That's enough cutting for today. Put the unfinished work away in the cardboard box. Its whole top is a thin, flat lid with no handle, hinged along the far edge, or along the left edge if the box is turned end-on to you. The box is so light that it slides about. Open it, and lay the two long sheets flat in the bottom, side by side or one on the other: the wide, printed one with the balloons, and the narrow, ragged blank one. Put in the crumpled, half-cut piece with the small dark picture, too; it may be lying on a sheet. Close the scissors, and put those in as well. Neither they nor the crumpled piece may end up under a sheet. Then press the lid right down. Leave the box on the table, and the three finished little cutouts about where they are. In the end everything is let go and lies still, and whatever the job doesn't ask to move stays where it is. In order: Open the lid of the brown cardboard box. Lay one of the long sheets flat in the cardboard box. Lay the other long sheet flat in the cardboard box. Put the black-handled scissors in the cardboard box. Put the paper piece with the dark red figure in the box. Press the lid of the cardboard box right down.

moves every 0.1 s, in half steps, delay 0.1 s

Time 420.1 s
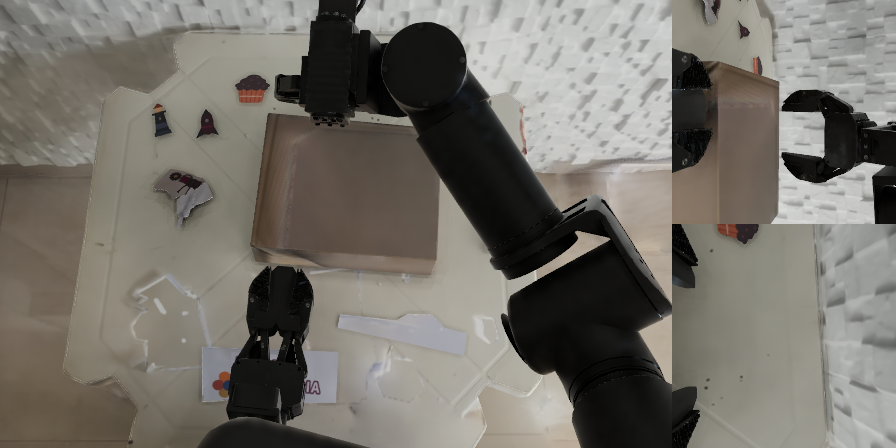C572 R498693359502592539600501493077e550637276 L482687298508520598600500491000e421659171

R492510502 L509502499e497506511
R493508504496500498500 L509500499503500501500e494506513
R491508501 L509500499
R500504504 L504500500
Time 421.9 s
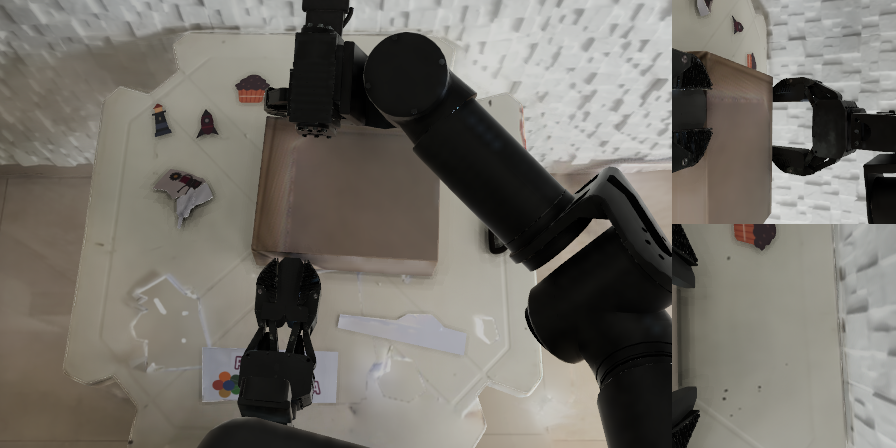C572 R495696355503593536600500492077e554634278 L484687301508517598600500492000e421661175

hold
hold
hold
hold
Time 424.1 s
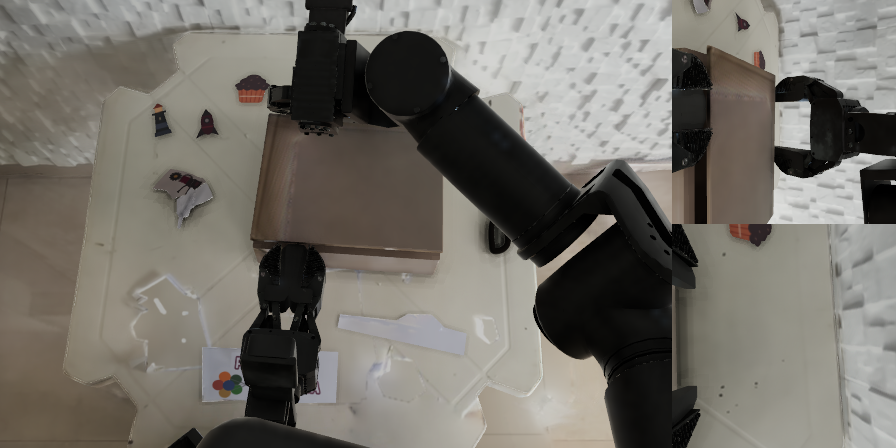C572 R496696356503593537600500491076e555632279 L486682303507531595600500493000e422664180

R495504491 L494488509
R495504491 L494490509
R493504492 L494490509
R493504492 L494490509
R495504491 L494490509
R495504491 L494490509
R493504492 L494490509
R503492512496494500500 L496494498507500500500
R512480532495488499500 L499498487512500500500
R544474527498486497495 L499510487507500500500
R573474512498486497495 L500522488
R580482501497486495500e565472507 L495518496
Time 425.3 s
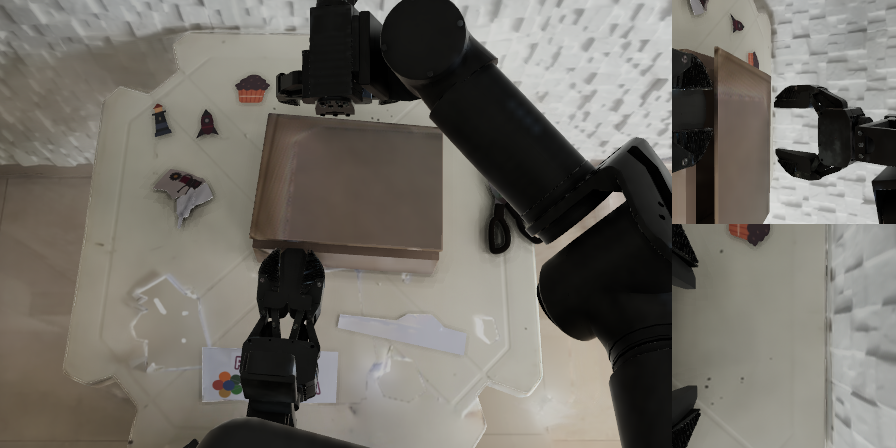C572 R501693359501594534600499501075e556626281 L485683302507526596600500493000e420663179

R570476500498484497494e561466508 L497512502
R572476503500482496495 L500506507
R574478502498484497500 L500502512
R573476501498484497494 L500500516
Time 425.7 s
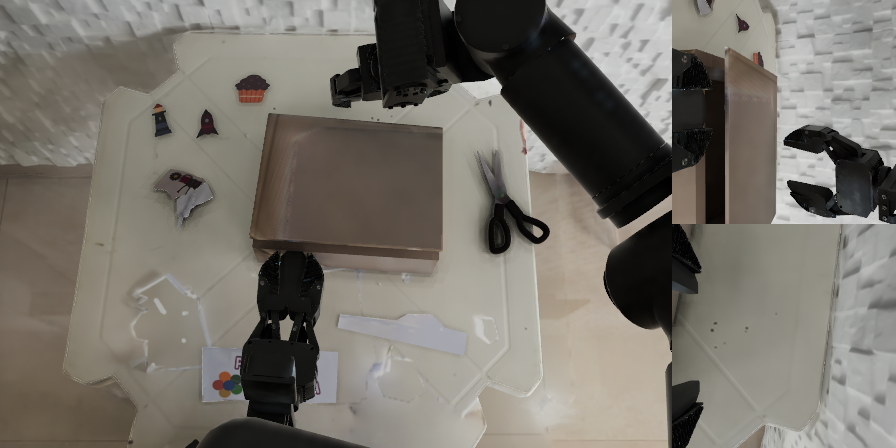C572 R516689358499595531599497513069e568621282 L485685302507526596600500492000e420663179

R572476499498484497500 L499500517
R573478501498484497500 L500500519
R570478500498484497495 L501470521
R572478499498484497500 L501440521
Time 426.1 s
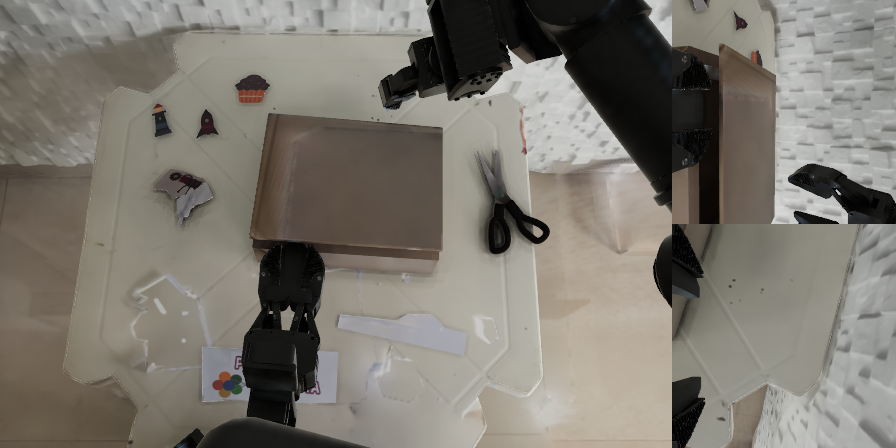C572 R530686357496596528597496525064e576616282 L486685305507526596600500492000e421664181

R572478499498484497500 L500416523
R545484501500492496500 L499446517e501510525
R538484493500490496500 L498448524e505514535
R542488481498484497500e540464490 L502442531
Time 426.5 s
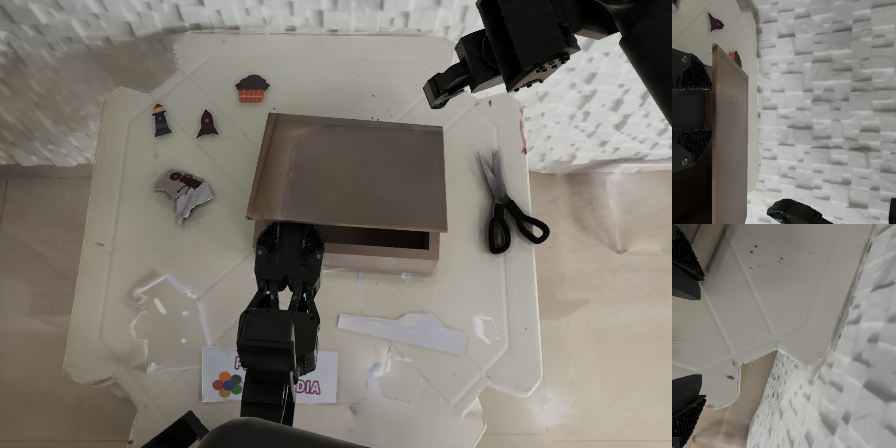C572 R541683355496596526594494535061e582611281 L486674308507527596600500493000e423667186

R554484481498484497500e548456487 L501426537
R547486474499482494495 L499430545
R535490460497480495495 L500436551
R527492460498482497500 L500438551e527520580
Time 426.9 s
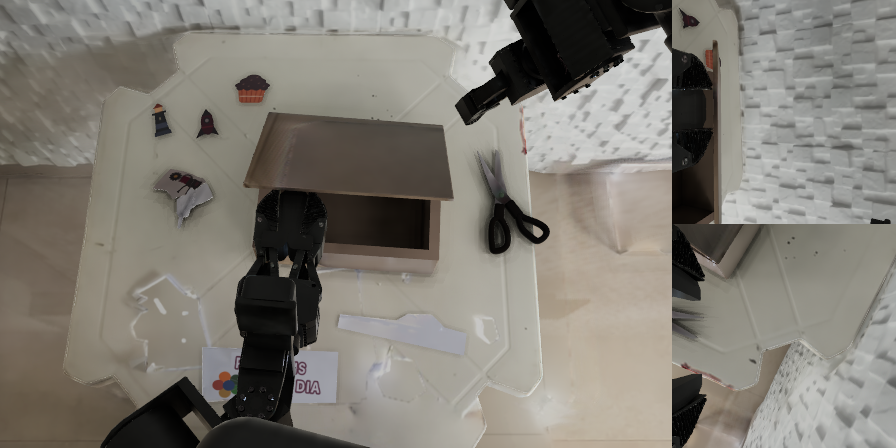C572 R550681350495597523588494546059e590606278 L487664315507527596600501492000e429670195

R517496450498480497500e544480476 L501444556e521514590
R508500439498478497500e546476472 L500446566
R507500442497480495500 L499452561
R501502439498480497500 L501460560
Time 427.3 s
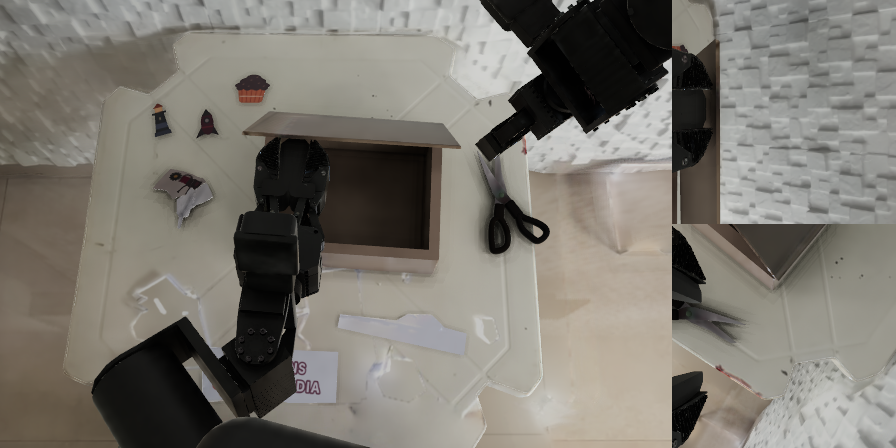C572 R553681338494598519581493558057e598603273 L487654326507527596600500492000e435673211

R496504432498480497500 L502468564e508494584
R496506428498480497500e534482475 L501470567e497488588
R495506430498480497500e530476477 L498474571
R498502431497478495500 L500480570
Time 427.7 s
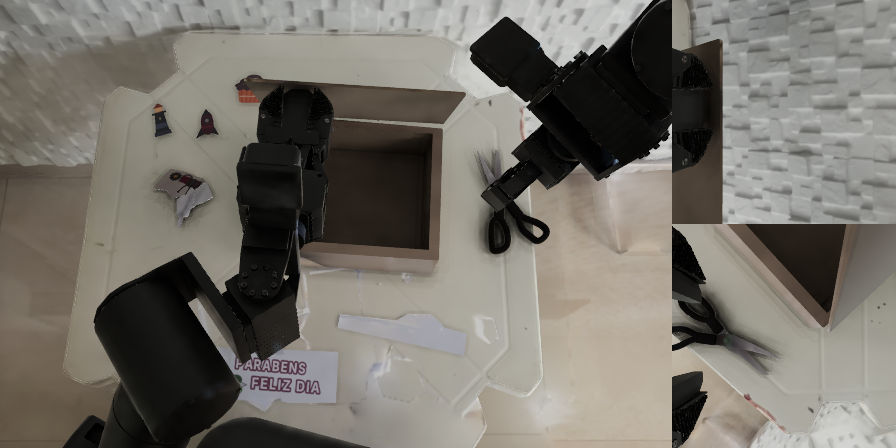C572 R553682324494599516572493569057e605602268 L488649338508526596600500492000e438672225

R497504429495478496500 L503484571
R495504430496480498500 L503490571e481476570
R495506430498480497500e521480480 L504496572e470472570
R495506430498480497500e517476482 L499502573
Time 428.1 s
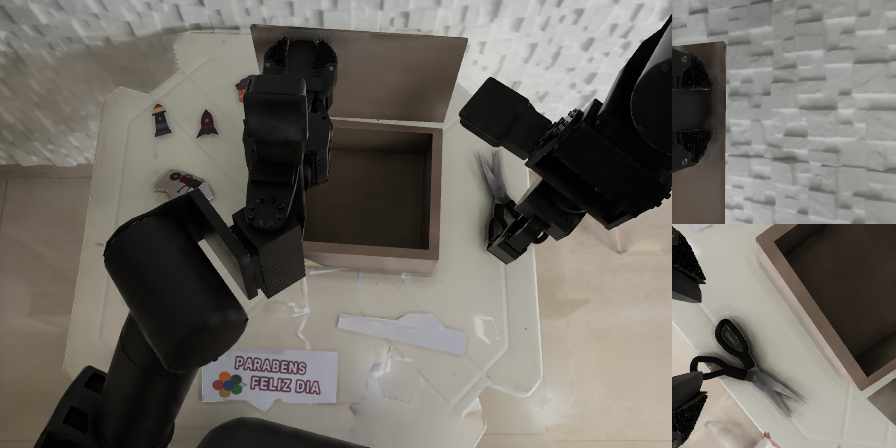C572 R552684309494599512561494579057e609600264 L489648352507526596600499492000e438669237

R488508433497478495500 L488508523495510508514
R480514435497476495500 L476514475491520512508
R479514450498480497500 L468510466492516510506e428486501
R470518455496480498500 L472516461490516511506e430484500
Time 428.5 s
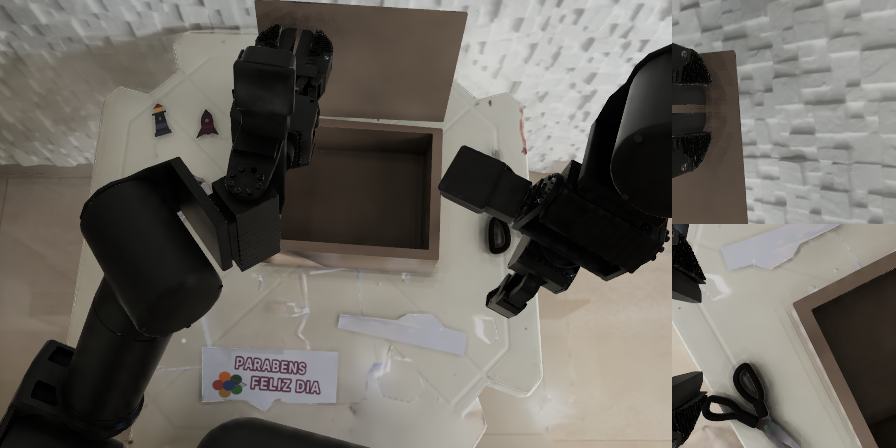C572 R549686296496600508548495587057e610598263 L487650355514531594599504484007e430666243

R456524459496476498500e471484529 L475518454489522513506
R459522464496478498500e469478530 L479510461491518512505
R459522475497480495500 L480514463491514512509
R447528483498480497500 L484516458490518511508
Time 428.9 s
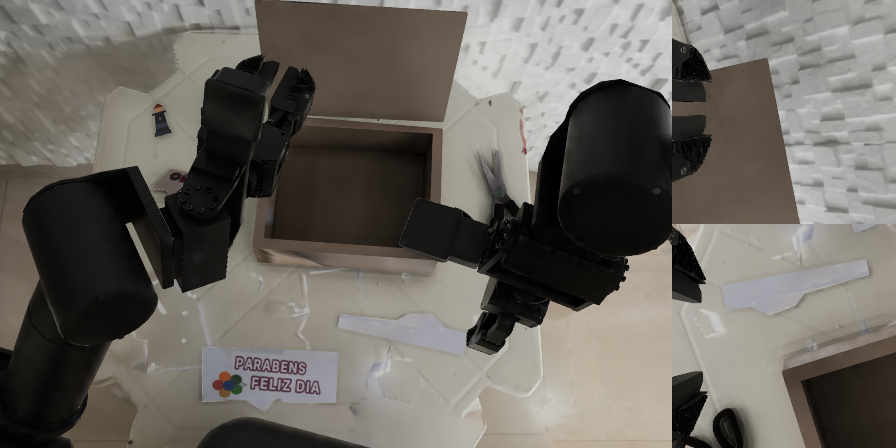C572 R542691287497600504535498594056e605597268 L483654346523540589595511470012e418663242

R439532483498480497500 L481516458490518511506e441476496
R441532484498480497500e434498545 L481518458491518512509e436470499
R439534483496480498500e428494543 L484516458491518512508
R442532488498480497500 L487516454491520512506
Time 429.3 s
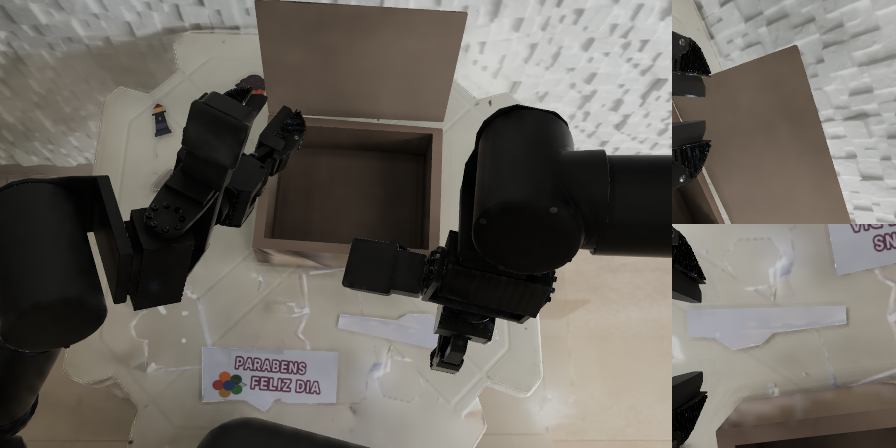C572 R530697282499600501520500598056e594598276 L481659337531549581589516456022e408658242

R465518496499490498500 L485520448489522513509e434456500
R487506501 L483524440487526517508e424442502
R500500507e492480502 L488514461491516512506
R499500505e490476503 L490514460493516511509
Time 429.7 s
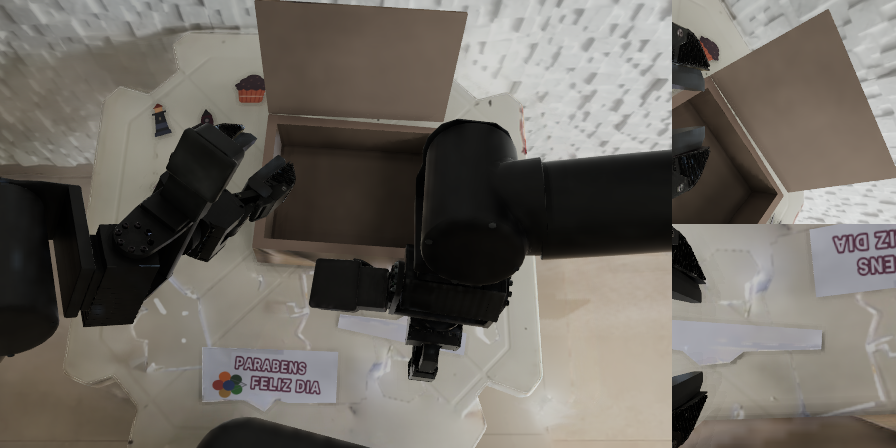C572 R524700281500600499514501599056e586598281 L478663326538559571579520441031e397650242

R500498507 L492524444488524514507e443444499
R499498505 L490516460491518512505e445442503
R498498504 L489516462493518511509
L494524443487524513508
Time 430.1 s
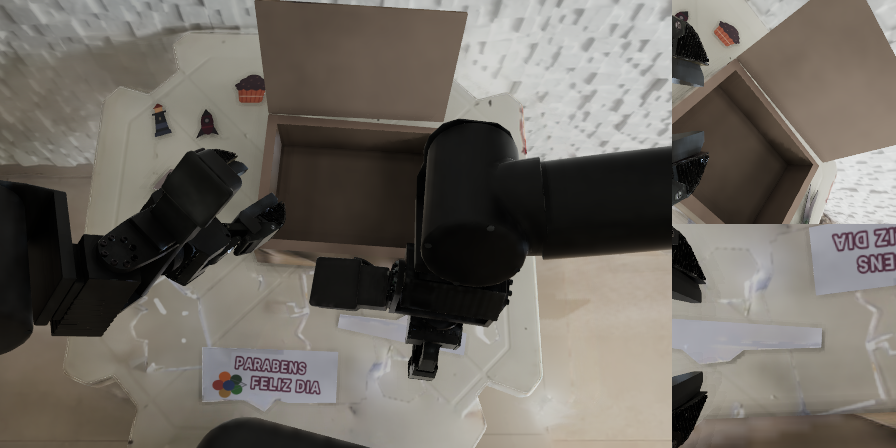C572 R524700281500600500514500599056e585596281 L476667317542567561568521430039e389642242

Re492480502 L491518461491516512506
Re490480503 L495516461493518511509e469450507
L494524443488524514508e464438506
L490518460491516512506
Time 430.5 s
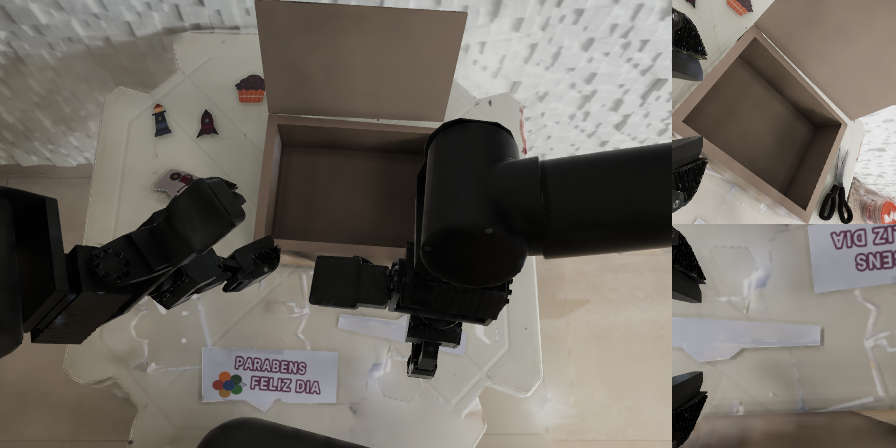C572 R524700282500600500514500599056e584594281 L475672307544575549555520419048e384635243

L496518458491518512509
L495526442488526514507
L497518460492518510506e485462507
L495518461493516511500e487460510
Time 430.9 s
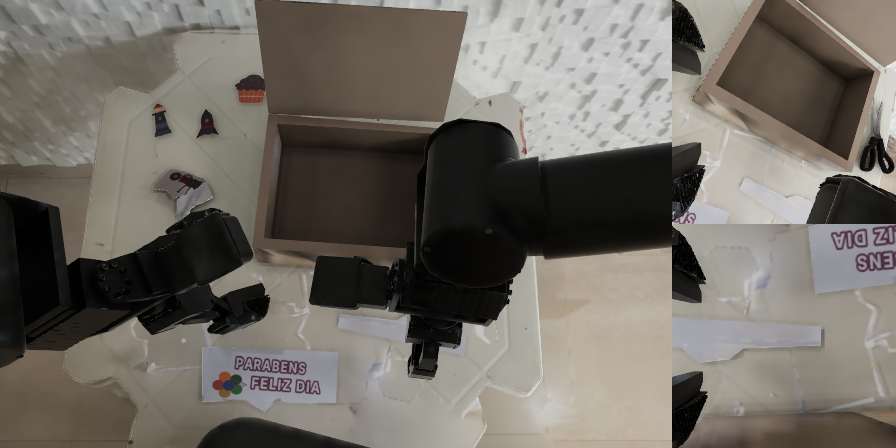C572 R524700281500600500514500599056e584593281 L474677297543583536541518411057e382629244

L493526446488524514500
Re494490501 L498520457490518511500
Re492488502 L498518462493518511500
L504526444488524514500e510482529
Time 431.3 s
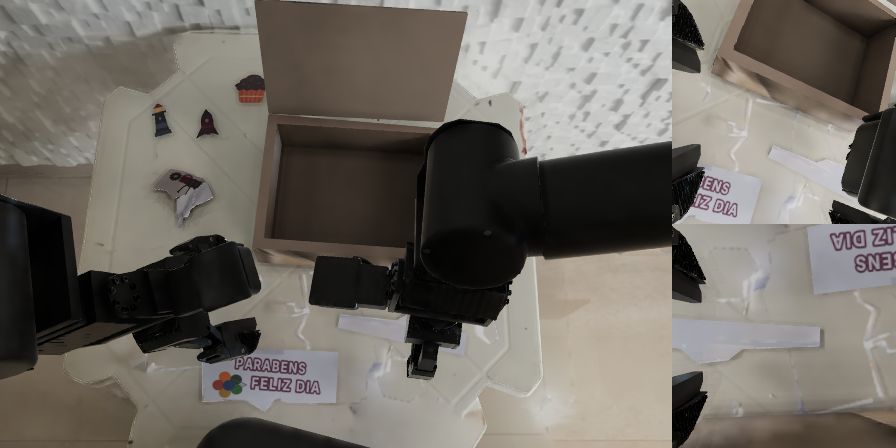C572 R524700281499600500514500599056e584592281 L472681288540588525528514405059e381624247

L503520458492518510500e505474523
L503518463492516510500
L502522461491518512500
L508522455490520511500e516490530
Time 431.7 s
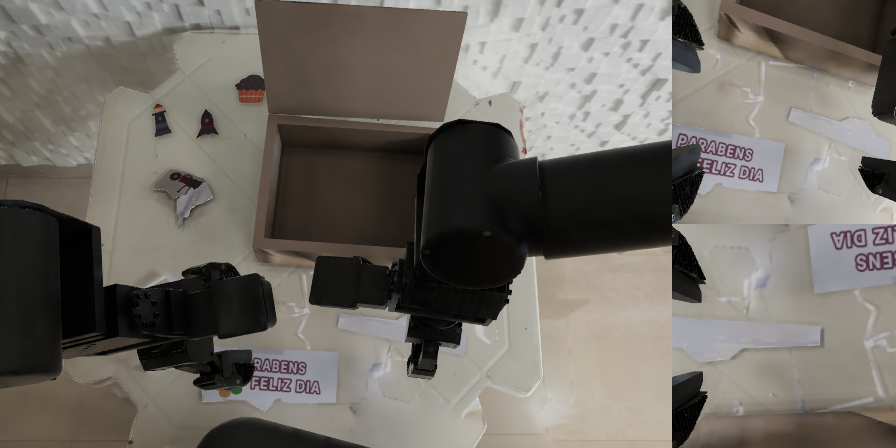C572 R524700282500600500514500599056e584592281 L472686279534593513514509401059e383622251

L504512476496512505500e504476519
L509510483496510505500
L510514485496510505500
L513514483496510505500e517488527
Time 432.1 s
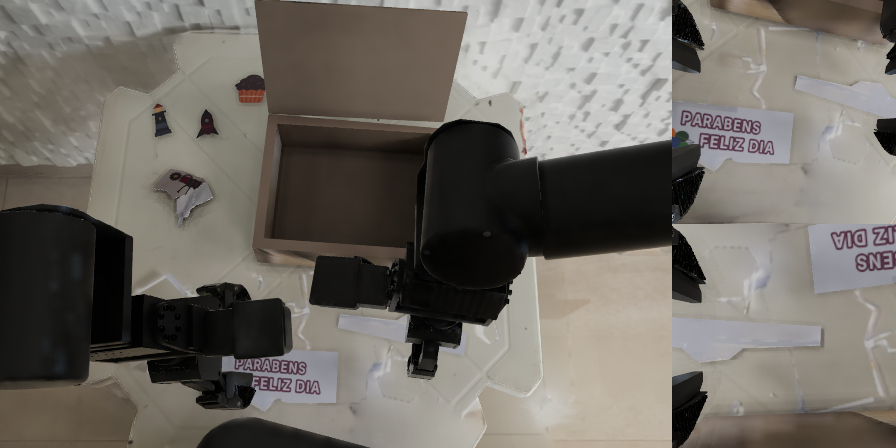C572 R524700281500600500514500599056e584592281 L474689274531595506505505400059e386620256

L508510486496508505500e513478525
L508506490496506505500
L508508490497506502500
L508508490497506502500e510482517
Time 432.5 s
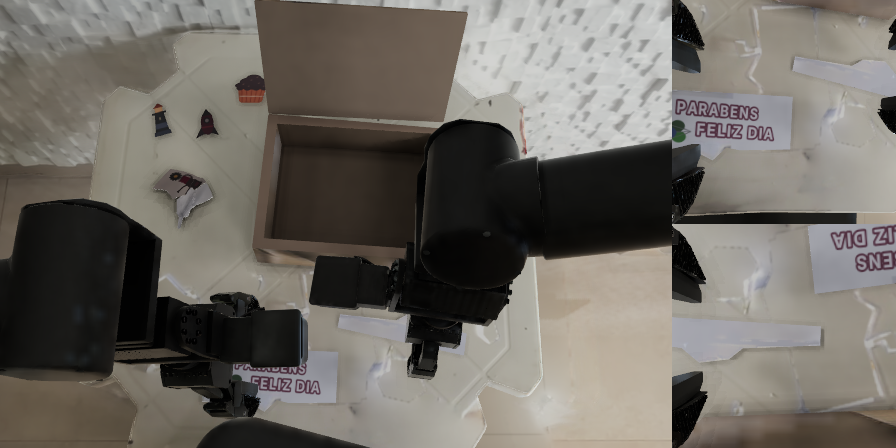C572 R524700281500600500514500599056e584592281 L475692271527596502500502400059e389618260

L508508490497506502500e511474522
L507504496499506503500
L503502498
hold
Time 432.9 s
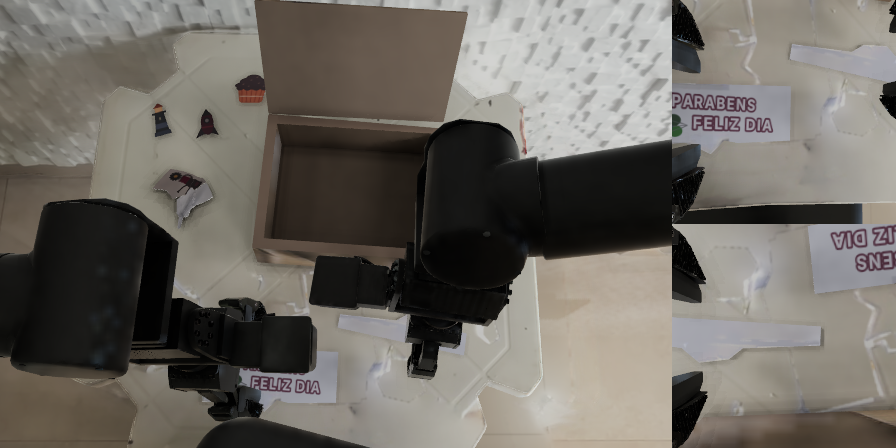C572 R524700281500600500514500599056e584592281 L476693269526597499496500400059e390615263

hold
hold
hold
R498526501500498500500 L521516497500500500488
R498550501500496500500 L543530493500500500488
